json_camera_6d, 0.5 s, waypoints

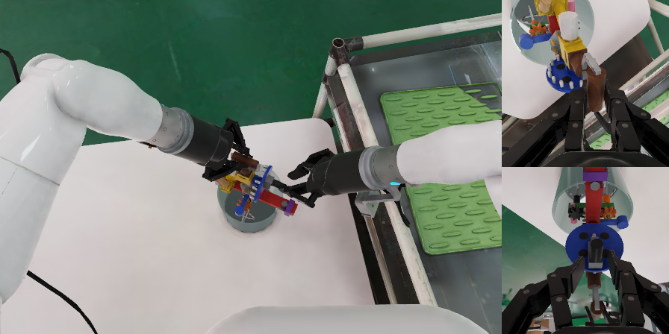R 78 33 824, -50 13 86, -42 82 -38, 27. L -12 -14 812, 44 17 88, 40 -92 -2, 18. Camera 1037, 0 -40 -92
{"right": {"position": [0.078, 0.033, 0.824], "rotation": [0.755, 0.550, 0.357, -0.424, 0.824, -0.375], "gripper": 0.027}, "left": {"position": [-0.012, -0.014, 0.812], "rotation": [-0.807, -0.361, 0.468, 0.397, -0.918, -0.023], "gripper": 0.018}}

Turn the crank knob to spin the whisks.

{"right": {"position": [0.067, 0.036, 0.840], "rotation": [0.756, 0.549, 0.357, -0.423, 0.826, -0.374], "gripper": 0.026}, "left": {"position": [-0.012, -0.014, 0.812], "rotation": [-0.807, -0.357, 0.470, 0.396, -0.918, -0.018], "gripper": 0.000}}
